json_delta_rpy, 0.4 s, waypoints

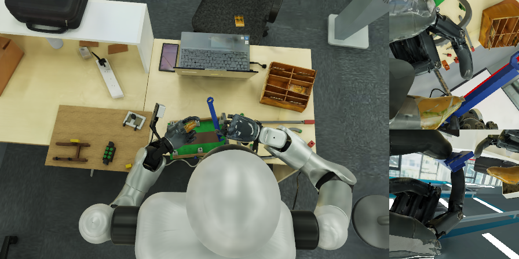R 324 -26 314, 37 75 -55, -14 64 76, 12, tips 29 114 123, 18 133 132, 2 107 74, -19 110 78, -39 109 74. L 365 53 308, 5 -85 53, -63 38 67, 24, tips 55 -113 114, 57 -144 129, 28 -105 67, 7 -114 72, -12 -119 68. Camera -21 46 1323, 33 1 -94, 3 -100 0

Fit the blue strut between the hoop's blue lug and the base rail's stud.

{"right": {"position": {"x": 3.8, "y": 28.0, "z": -26.7}, "rotation": {"roll": 3.1, "pitch": -6.4, "yaw": -1.9}, "grip": 0.00, "thumb": {"thumb_x": -0.1, "thumb_y": -0.2, "thumb_z": 0.1}, "index": {"index_x": 0.0, "index_y": -0.1, "index_z": 0.0}}, "left": {"position": {"x": 32.9, "y": -1.6, "z": -21.1}, "rotation": {"roll": -10.4, "pitch": 18.0, "yaw": 1.1}, "grip": 0.31, "thumb": {"thumb_x": 0.0, "thumb_y": -0.7, "thumb_z": -0.5}, "index": {"index_x": -0.1, "index_y": 0.3, "index_z": 0.0}}}
